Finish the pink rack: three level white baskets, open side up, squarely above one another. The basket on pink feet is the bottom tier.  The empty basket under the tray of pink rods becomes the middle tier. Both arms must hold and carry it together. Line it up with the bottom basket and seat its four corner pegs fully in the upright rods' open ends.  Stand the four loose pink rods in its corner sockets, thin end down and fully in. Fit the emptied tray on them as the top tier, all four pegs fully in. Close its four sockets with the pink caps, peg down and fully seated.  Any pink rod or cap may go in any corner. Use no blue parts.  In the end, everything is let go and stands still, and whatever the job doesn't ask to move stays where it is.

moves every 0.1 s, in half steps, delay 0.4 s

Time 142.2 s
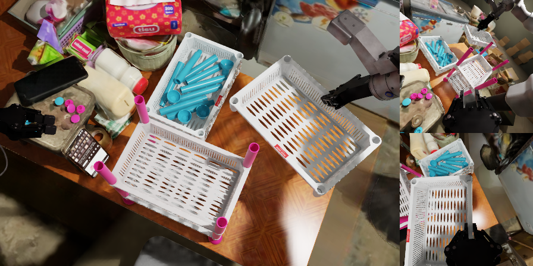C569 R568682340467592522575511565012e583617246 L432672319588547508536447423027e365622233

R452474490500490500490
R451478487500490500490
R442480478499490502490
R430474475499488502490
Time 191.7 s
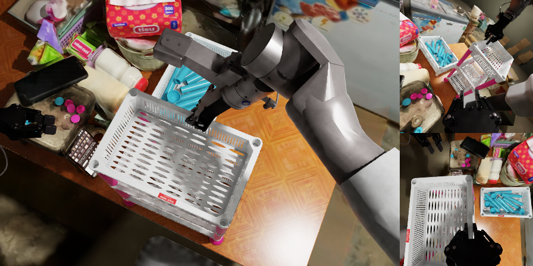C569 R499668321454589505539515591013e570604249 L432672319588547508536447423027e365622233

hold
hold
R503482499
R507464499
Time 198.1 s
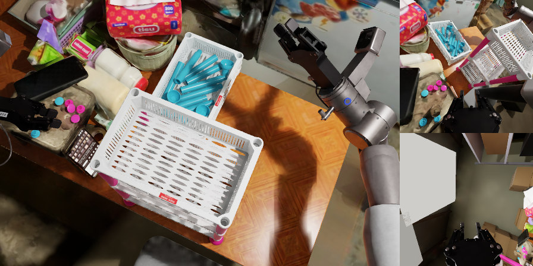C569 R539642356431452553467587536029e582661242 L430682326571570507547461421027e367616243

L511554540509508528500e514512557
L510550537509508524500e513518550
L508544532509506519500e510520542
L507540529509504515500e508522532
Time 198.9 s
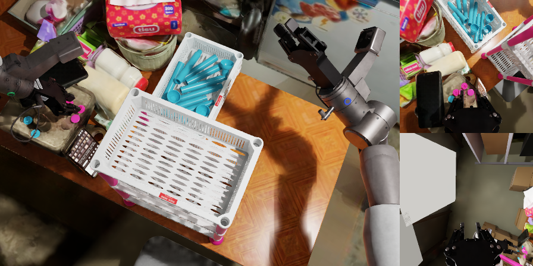C569 R539642356431452553467587536029e582661242 L430702343535593514549494413027e372617264

hold
hold
hold
hold
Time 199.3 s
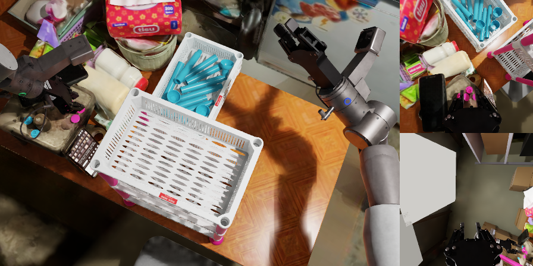C569 R539642356431452553467587536029e582661242 L431706346530594517549500413027e372619267

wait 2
L500506500
L500512500
L503514499
L503514499
L503512499
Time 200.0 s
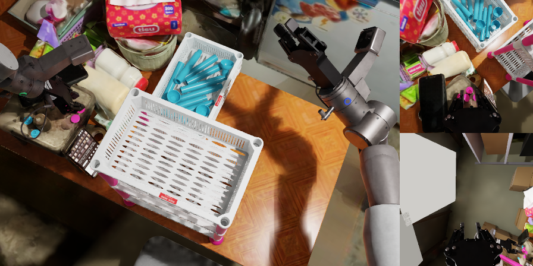C569 R539642356431452553467587536029e582661242 L431706346530594517549500413027e372620267

L501510498499502502500
L501510498
L503510499
L503510499
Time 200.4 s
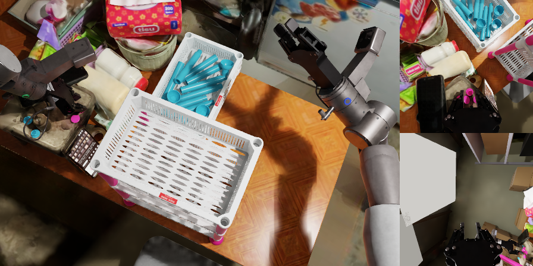C569 R539642356431452553467587536029e582661242 L431709346530594517549500413027e372621268

L503508499
L500508500
L500510500
L500510500
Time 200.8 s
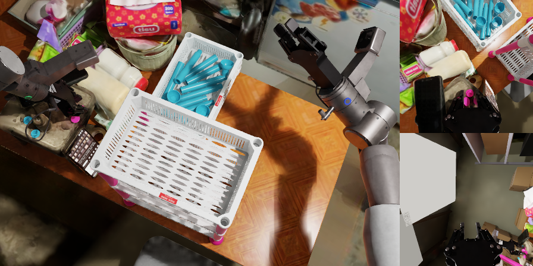C569 R539642356431452553467587536029e582661242 L431710346530594516548500412027e372623268

L501508498
L500508500
L500510500
L501508498
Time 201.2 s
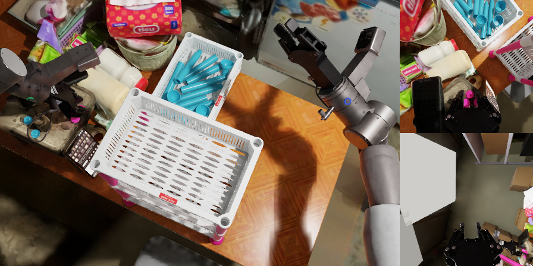C569 R539642356431452553467587536029e582661242 L431712346529594516548500412027e372625269

L501504498
L499502497
L499502497
L499504497
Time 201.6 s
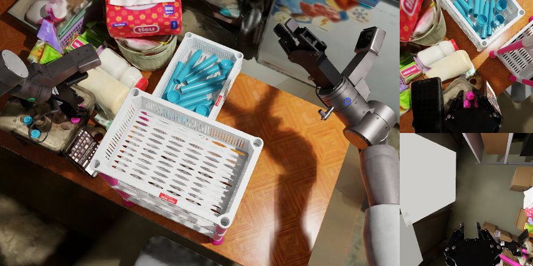C569 R539642356431452553467587536029e582661242 L432713347530594517548500412027e372626269

L499504497
L499502497
L499502497
L499504497
L499504497
L499502497
L499502497
L499504497
L499498497
L497494497
L497494497
L499496497
L501498498500500500472
L501500498500500500472
L501500498500500500483
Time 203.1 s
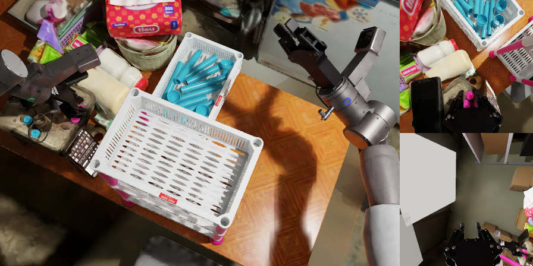C569 R539642356431452553467587536029e582661242 L431713346530594516548500413027e372626269

L501498498500500500488
L501498498500500500488
L500498500500500500488
L500488500
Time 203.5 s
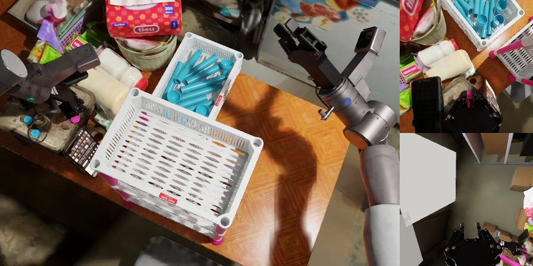C569 R539642356431452553467587536029e582661242 L431713346529594516549500413012e372625269

L501476498
L500466500
L498466499
L498474499
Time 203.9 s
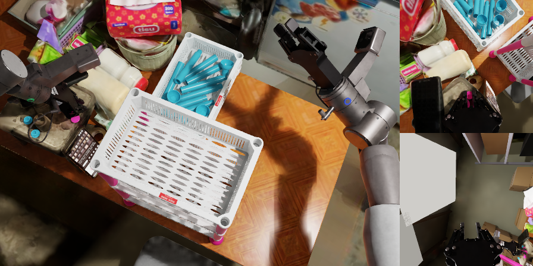C569 R539642356431452553467587536029e582661242 L431713346529594516549500413012e372624268

L498486499
L501496498
hold
hold
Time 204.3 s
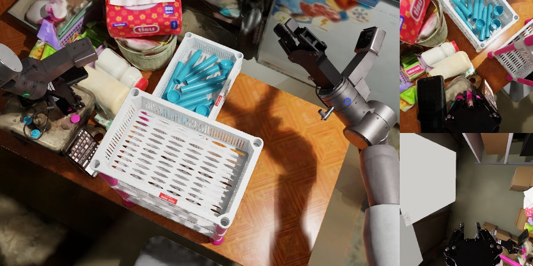C569 R539642356431452553467587536029e582661242 L431707346530594517549500413012e372621268

hold
hold
hold
hold
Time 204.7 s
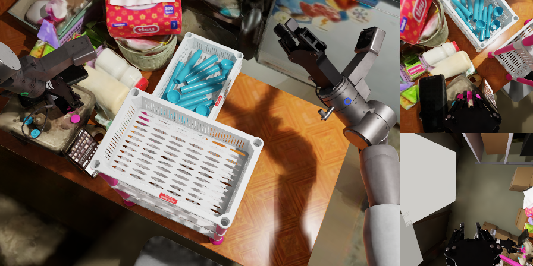C569 R539642356431452553467587536029e582661242 L431706346529594517549500413012e372621268

hold
L506498505502500496490e498506499
L528494521507502485490e496524500
L563486541514504469490e494554504
L595474558520506456490e496580509
L626456571526512446490e508598521
L658432577531516440490e523608537
L686406570535522437490e544610553
L707378555537526436490e565602566
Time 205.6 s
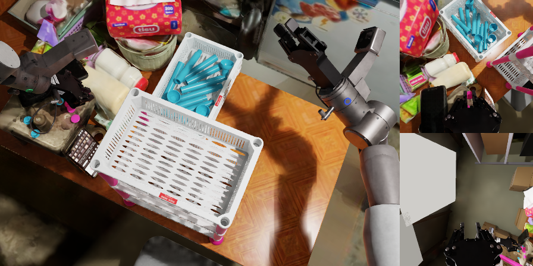C569 R539642356431452553467587536029e582661242 L440704352543587522546499411012e372628269

L718352536539530436490e586584578
L717334509541534442490e599560583
L704328484540536450490e606536582
L683334463537534457490e604516575
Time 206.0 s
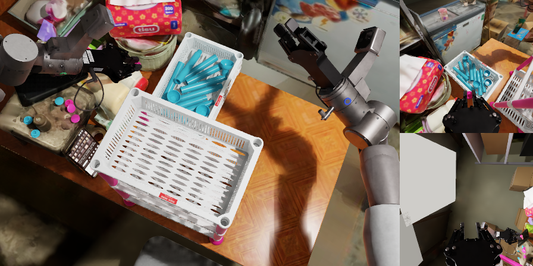C569 R539642356431452553467587536029e582661242 L473688366578555530534502406012e378647276

L653354452533528466490e593500561
L613388452526522476490e573492543
L567432467515514487490e545492527
L528474486506506496490e519496511
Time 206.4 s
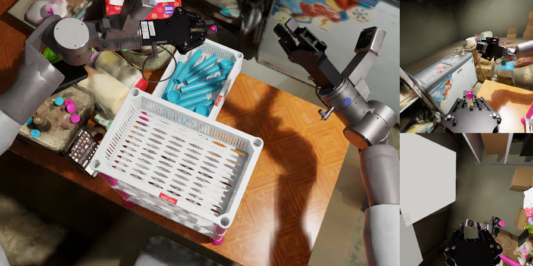C569 R539642356431452553467587536029e582661242 L514656366597513518516519403012e396659291

L505498498
hold
hold
hold
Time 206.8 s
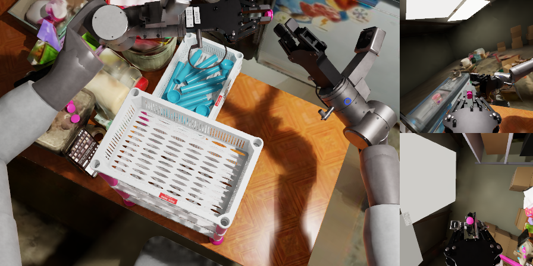C569 R539642356431452553467587536029e582661242 L533636358600497506507532405012e409658299

R490494507
R484490512
R481486513
R486488511502502501500
R491490511e481506509
R491492509e481508509
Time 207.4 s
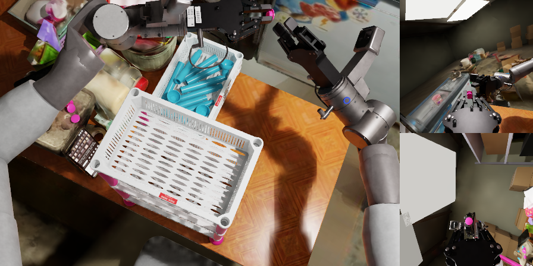C569 R538641357431452553467587536029e581661242 L534636358600497505506532406012e409658299

R492494508
R490496509
R492498508
R496498505
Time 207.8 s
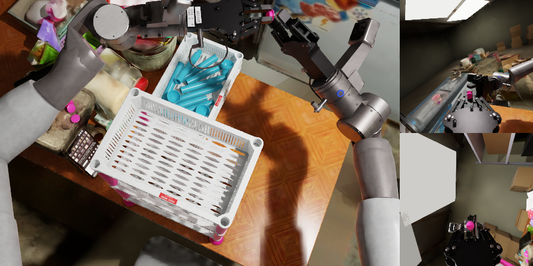C569 R535638359431451553467587537029e578660244 L534636358600497506506532406012e409658299

R499500502500500500471
R499500502500500500471
R500500500500500500482
R500500500501500498482
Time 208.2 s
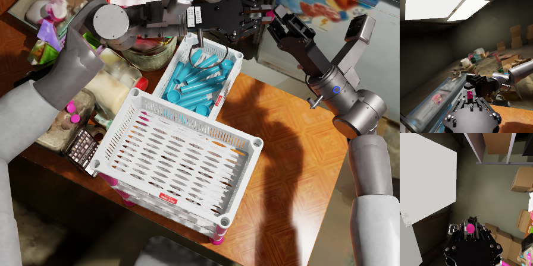C569 R534638360431451553466587537029e576660246 L534636358600497506506532406012e409658299

R500500500501500498482
hold
hold
hold
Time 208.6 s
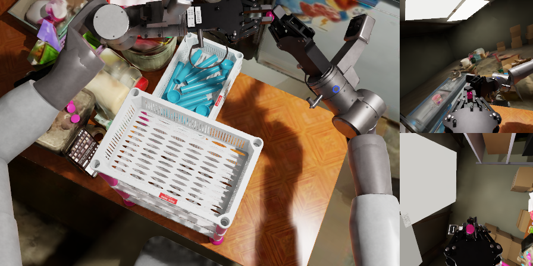C569 R534638361431451553467587537020e576660246 L534636358600497505506533406012e409658299

hold
L500500500500500500515
L500500500500500500515
L500500500500500500513
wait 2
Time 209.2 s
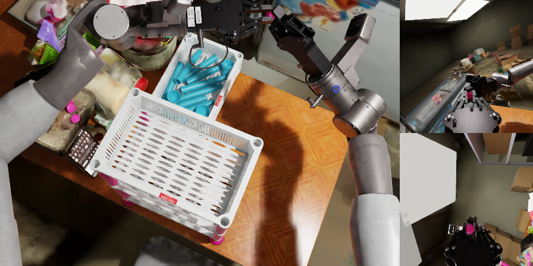C569 R534638361431451553467587537020e576660246 L534636358600497505506533406012e409658299

hold
hold
hold
hold
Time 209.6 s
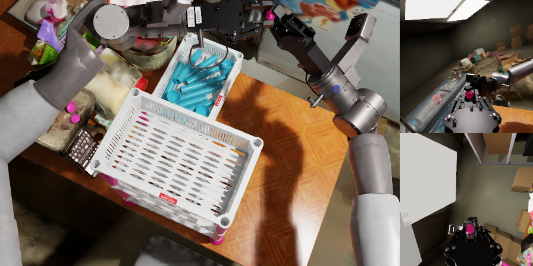C569 R534637361431451553467587537020e576660246 L534637358600497505506532406025e409658299

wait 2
R517508497
R536516494
R531520483505496485490
R519518473511494470490
R505508469514492464490
R499508469512492464490
R495506467514492464490
R496504465514490464490
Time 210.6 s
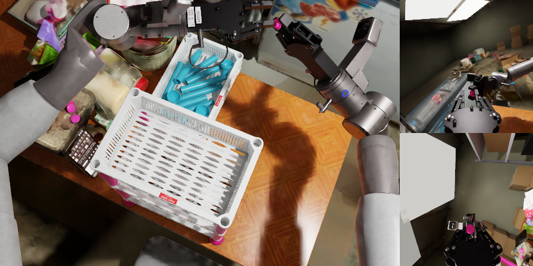C569 R537641358426454550472588539020e577658246 L534637358600497505506532406025e409658299

R495506467513490466490
R495506467513492466490
R494506464514492464490
R496506465514490464490
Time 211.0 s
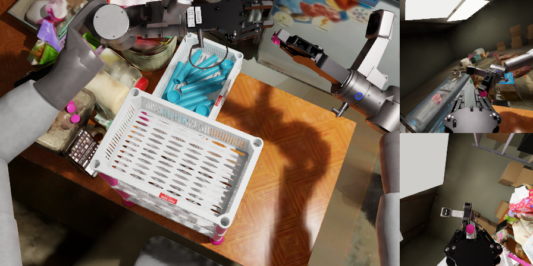C569 R536643351414470541491588546020e582652245 L534637358600497505506532406025e409658299

R496504465514490464490
R493506466514490464490
R494504464514490464490
R494504464514490464490
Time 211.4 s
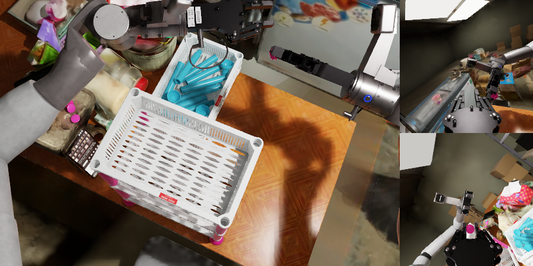C569 R534645344406489533510584554020e588646243 L534637358600497505506532406025e409658299

R496504465515490465490
R495506467515490467490e520476480
R493506466513492466490e520476480
R493502466513492466490
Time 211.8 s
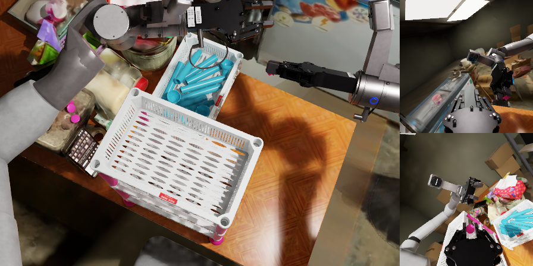C569 R532647337404511526525574562020e592640240 L534637358600497505506532406025e409658299

R494502464514490464490
R496506465514490464490
R494504464514490464490
R494504464514490464490
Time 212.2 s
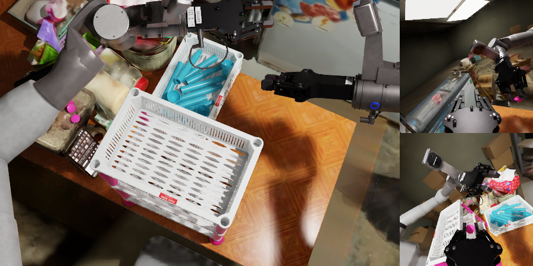C569 R531650331408532522538560571020e596634236 L534637358600497505506532406025e409658299

R494506464514490464490
R496506465514490464490
R494506464513490466490
R494506464513490466490
